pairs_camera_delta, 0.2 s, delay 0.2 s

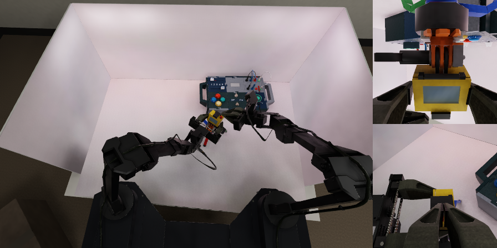R 166 -44 798, -78 -17 60, 58 -53 61, 0. L 128 -22 843, 59 -54 60, -79 -56 26, 60. Camera 922, -1 -42 -91

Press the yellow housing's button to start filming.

R: position x=-1 y=+3 z=+4 rotation rx=-0.4 ry=+0.0 rz=-0.1 grip=+1 | L: position x=+0 y=+0 z=+0 grip=-11
